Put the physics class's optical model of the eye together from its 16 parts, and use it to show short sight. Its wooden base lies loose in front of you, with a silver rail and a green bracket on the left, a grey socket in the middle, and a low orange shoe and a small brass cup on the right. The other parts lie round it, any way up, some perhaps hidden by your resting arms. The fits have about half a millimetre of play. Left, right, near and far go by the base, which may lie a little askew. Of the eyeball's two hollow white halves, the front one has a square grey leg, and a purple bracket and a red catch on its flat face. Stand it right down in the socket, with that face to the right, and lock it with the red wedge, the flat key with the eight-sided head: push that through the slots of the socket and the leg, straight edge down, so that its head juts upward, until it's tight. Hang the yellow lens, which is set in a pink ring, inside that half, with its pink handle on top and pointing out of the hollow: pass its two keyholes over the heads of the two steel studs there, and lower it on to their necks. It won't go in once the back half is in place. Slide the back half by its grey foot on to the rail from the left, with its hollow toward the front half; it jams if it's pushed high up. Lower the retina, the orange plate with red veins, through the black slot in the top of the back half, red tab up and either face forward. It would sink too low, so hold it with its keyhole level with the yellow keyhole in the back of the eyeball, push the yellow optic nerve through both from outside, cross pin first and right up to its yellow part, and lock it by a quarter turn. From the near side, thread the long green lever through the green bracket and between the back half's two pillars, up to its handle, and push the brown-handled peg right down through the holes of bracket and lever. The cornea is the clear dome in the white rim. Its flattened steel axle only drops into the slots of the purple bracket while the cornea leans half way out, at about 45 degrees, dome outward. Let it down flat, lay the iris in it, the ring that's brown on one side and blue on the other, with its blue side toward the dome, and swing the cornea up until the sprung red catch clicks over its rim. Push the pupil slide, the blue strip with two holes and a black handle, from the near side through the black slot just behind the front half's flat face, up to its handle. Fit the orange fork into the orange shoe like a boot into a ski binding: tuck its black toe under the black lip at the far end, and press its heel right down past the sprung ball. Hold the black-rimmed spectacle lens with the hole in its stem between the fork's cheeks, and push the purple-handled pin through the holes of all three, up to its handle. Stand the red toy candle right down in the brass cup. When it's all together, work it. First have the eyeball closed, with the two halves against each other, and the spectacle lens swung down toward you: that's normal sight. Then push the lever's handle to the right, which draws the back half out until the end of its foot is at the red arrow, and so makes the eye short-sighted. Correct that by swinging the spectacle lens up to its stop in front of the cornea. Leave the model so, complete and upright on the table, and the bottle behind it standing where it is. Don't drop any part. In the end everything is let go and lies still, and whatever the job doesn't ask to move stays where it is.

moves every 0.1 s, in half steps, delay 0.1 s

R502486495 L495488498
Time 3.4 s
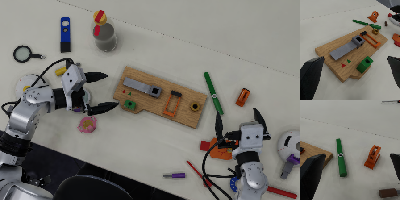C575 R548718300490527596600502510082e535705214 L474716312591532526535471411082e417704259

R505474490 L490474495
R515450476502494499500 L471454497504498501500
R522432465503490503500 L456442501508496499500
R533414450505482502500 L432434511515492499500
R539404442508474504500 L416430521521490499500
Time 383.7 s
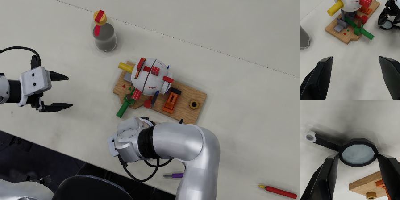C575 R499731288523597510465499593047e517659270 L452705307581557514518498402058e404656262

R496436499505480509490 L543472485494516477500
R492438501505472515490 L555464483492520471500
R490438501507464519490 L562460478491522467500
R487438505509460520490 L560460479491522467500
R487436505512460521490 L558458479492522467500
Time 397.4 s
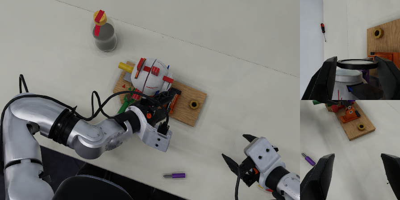C575 R543704277446558561575501566058e554651213 L510709304575546548479585451047e436680290

L500500500500500500490
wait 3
L497500497
L494500496499498504490
L496500495501494510490
L504498494505492513490
L508494499509490514490
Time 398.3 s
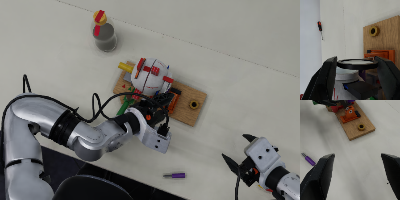C575 R543704277446558561575501566058e554651213 L509711303571551549475583450047e439680290

L507494502512490515490
L506496504508494510490
L503498508506496504490
L506496504
L509496501
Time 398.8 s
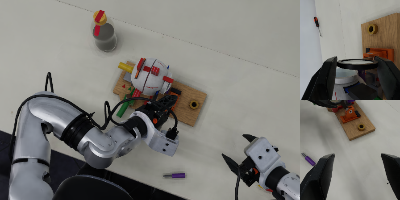C575 R543704277446558561575501566058e554651213 L510711302565554553471583452047e445680291

L509496501
L509496501
L505496502502502495490
L501496504499504492490
L496496508497506486490
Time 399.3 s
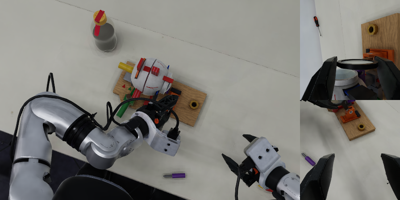C575 R543704277446558561575501566058e554651213 L511712303566553553471583452047e444680291

L494496506497508484490
L497496503496510482490e460488499
L497496503498510484490e465486497
L501496502499506490490
L504494501500504494490
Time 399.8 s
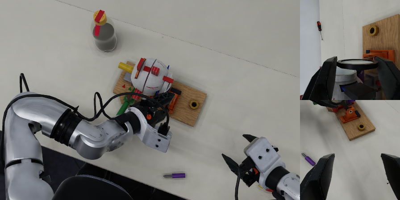C575 R543704277446558561575501566058e554651213 L509712304574548547477584450047e437679291

L503496501
L503494501
L503494501
L503494501
L503494501
L503494501
